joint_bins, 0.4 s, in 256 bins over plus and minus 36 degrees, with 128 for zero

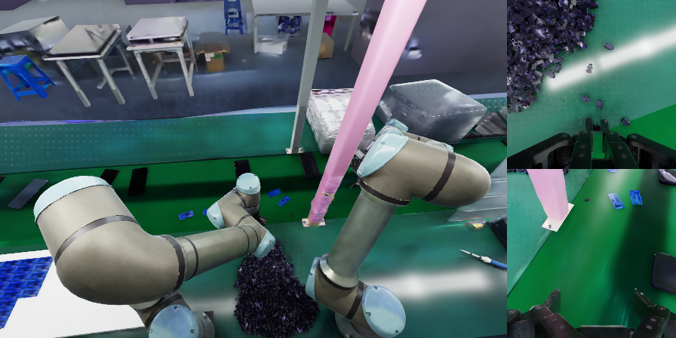R joints 54 -63 92 -91 -73 30, 530 -401 85, -18 52 -84, 94 34 0, 87. L joints 40 -84 132 -138 -91 -28, 361 53 37, -1 0 -100, 36 93 0, 12. Camera -71 65 939, 64 -4 -77, -8 -100 -2

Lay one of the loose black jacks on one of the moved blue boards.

128 128 128 128 128 128 254 128 138 114 132 128 128 0
